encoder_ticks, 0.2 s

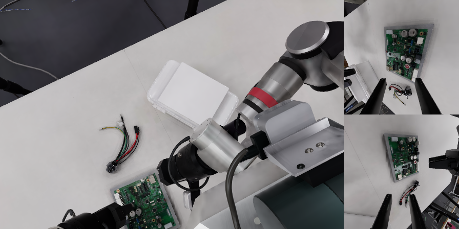R joints -67 -25 94 -109 152 -50 38, 138 116 140, 0 52 -85, 21 83 51, 33. L joints 0 76 -43 -104 -74 -31 104, 107 289 101, -3 -53 -85, -1 85 -53, 58. Camera 146 102 933, 17 -9 -98, -46 -89 0
1289,1763,3121,803,3775,1481,2476,33,2047,2914,1562,868,1206,1700,3231,58

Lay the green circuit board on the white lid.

1304,1789,3131,827,3793,1481,2467,34,2053,2908,1568,881,1217,1693,3256,59
